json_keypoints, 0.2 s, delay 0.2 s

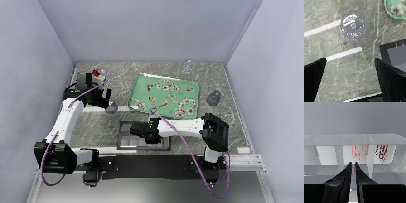R 113 -6 52, 35 -1 -94, -3 -100 0, 6. L 290 276 168, 54 -16 -83, -29 -96 -1, 86. Camera -178 6 948, 52 -1 -86, -1 -100 1
{"right": {"points": [70.8, -4.7, 164.5, 113.4, 6.6, 52.2, 112.7, -19.3, 52.3]}, "left": {"points": [225.1, 294.2, 267.2, 274.5, 224.7, 167.4, 305.8, 326.4, 168.8]}}

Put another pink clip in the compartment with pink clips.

{"right": {"points": [70.9, -6.1, 161.9, 118.9, 0.1, 51.6, 118.1, -21.1, 52.1]}, "left": {"points": [225.4, 294.4, 267.2, 274.7, 224.7, 167.5, 306.1, 326.3, 168.7]}}
